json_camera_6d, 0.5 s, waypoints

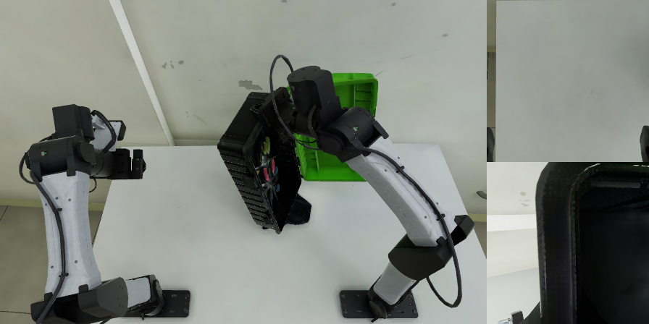R 32 -118 673, -60 -27 75, 45 66 60, 12. L -296 10 727, 5 8 100, 100 -1 -5, 98. Camera 918, -3 -53 -85
{"right": {"position": [0.032, -0.118, 0.673], "rotation": [0.661, -0.698, 0.274, 0.450, 0.661, 0.600], "gripper": 0.012}, "left": {"position": [-0.296, 0.010, 0.727], "rotation": [-0.010, -0.997, 0.076, 0.999, -0.014, -0.047], "gripper": 0.098}}

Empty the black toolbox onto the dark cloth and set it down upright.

{"right": {"position": [-0.029, -0.146, 0.683], "rotation": [0.727, -0.622, 0.291, 0.328, 0.687, 0.649], "gripper": 0.000}, "left": {"position": [-0.296, 0.011, 0.727], "rotation": [-0.010, -0.997, 0.076, 0.999, -0.014, -0.047], "gripper": 0.098}}
